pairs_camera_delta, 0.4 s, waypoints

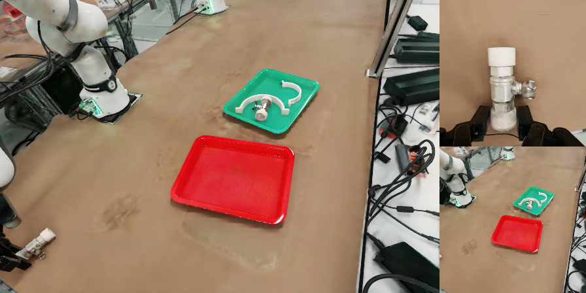R -537 301 659, 12 65 75, 76 43 -49, 33. Camera 642, -12 -65 -75

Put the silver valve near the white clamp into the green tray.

position x=-7 y=-39 z=-45 rotation rx=+0.5 ry=+0.0 rz=+0.0 grip=-33
